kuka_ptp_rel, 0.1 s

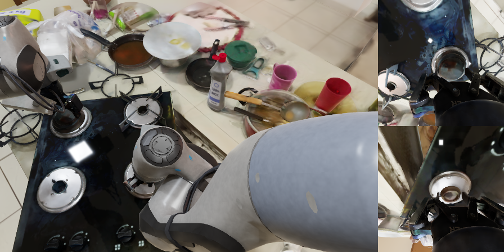R joints 40 23 7 -128 -15 171 13, 417 139 78, 23 25 -94, -73 68 0, 71. L joints -4 26 15 -112 -10 138 25, 610 431 93, 0 0 -100, 14 99 0, 84. Camera 148 2 748, 55 2 -84, 4 -100 0

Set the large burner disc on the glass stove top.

R: GRIP(88.0)
L: GRIP(88.0)
